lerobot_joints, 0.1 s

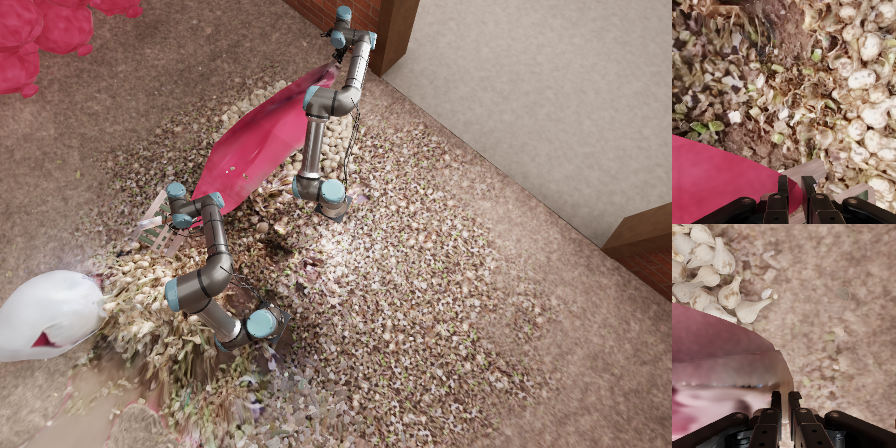R joints -345 -36 39 -89 -88 -244, 345 -1104 263, 2 7 -100, -20 -98 -8, 9. L joints 50 -64 88 -102 -70 -31, 597 138 258, 8 39 -92, 19 90 40, 15. Camera -276 161 1927, 12 -23 -97, -89 -46 0
{"right_j1.pos": -345.5, "right_j2.pos": -36.2, "right_j3.pos": 38.6, "right_j4.pos": -88.7, "right_j5.pos": -88.0, "right_j6.pos": -243.9, "right_grip.pos": 10, "left_j1.pos": 49.7, "left_j2.pos": -63.6, "left_j3.pos": 87.9, "left_j4.pos": -102.3, "left_j5.pos": -69.7, "left_j6.pos": -30.7, "left_grip.pos": 17}

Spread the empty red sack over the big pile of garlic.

{"right_j1.pos": -345.8, "right_j2.pos": -33.9, "right_j3.pos": 36.6, "right_j4.pos": -86.7, "right_j5.pos": -86.9, "right_j6.pos": -244.3, "right_grip.pos": 0, "left_j1.pos": 50.3, "left_j2.pos": -62.3, "left_j3.pos": 89.8, "left_j4.pos": -106.2, "left_j5.pos": -71.0, "left_j6.pos": -30.2, "left_grip.pos": 0}
